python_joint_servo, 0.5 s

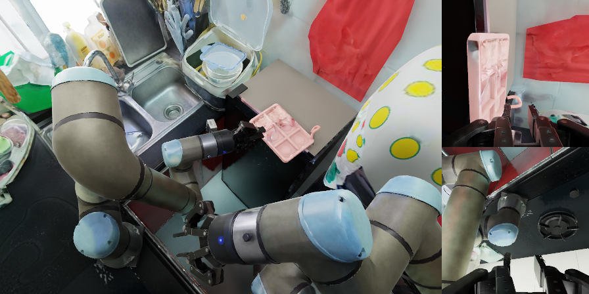R joints 137 -145 117 -96 -63 -50, -43 26 460, -1 67 -74, -96 -21 -17, 32. L joints 22 -71 140 -239 -87 84, 345 -158 260, 42 -89 -18, 17 -12 98, 24. Camera -107 -45 970, 48 2 -88, 6 -100 1
right.servo_j([2.396, -2.528, 2.051, -1.679, -1.095, -0.866])
right.gripper.move(0.032)
left.servo_j([0.383, -1.231, 2.442, -4.176, -1.513, 1.469])
left.gripper.move(0.024)

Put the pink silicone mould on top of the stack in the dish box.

right.gripper.move(0.031)
left.servo_j([0.401, -0.887, 2.414, -4.627, -1.508, 1.566])
